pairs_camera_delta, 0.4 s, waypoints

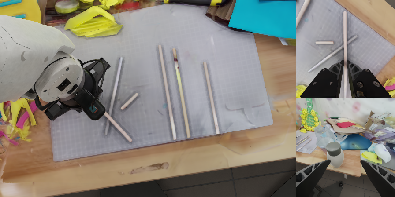R 508 52 648, -20 -61 77, 93 -37 -6, 82. L -115 1 902, 17 25 95, -72 69 -5, 7. Camera 872, -14 -23 -96

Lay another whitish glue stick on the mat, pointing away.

L: position x=-3 y=-5 z=-19 rotation rx=+0.7 ry=-1.2 rz=+0.2 grip=-7
